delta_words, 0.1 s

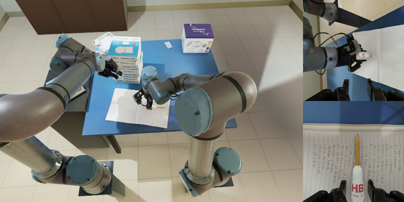R -17 948 566, 0 100 -1, -14 -1 -99, 42. L -190 729 628, 74 67 -9, -66 74 8, 35. Camera 974, -1 85 53, 100 1 0

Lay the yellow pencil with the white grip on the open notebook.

R up 23 tipaway 0 close 1 L right 0 close 1
